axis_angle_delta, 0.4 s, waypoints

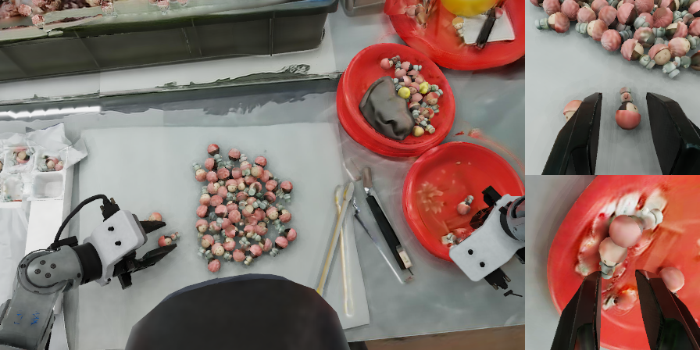R 160 -342 23, 6 -5 -100, 88 47 3, 22. L 228 118 26, 25 -77 -59, -95 -32 1, 31. Camera 98 -4 675, 29 -5 -95, -17 -99 0

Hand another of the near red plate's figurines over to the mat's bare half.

right position: -0.2 0.1 -0.9; rotation: -0.25 0.97 0.02 1.5; gripper: 1.9
left position: 0.0 0.0 0.0; rotation: 0.58 0.01 0.81 0.1; gripper: 3.4
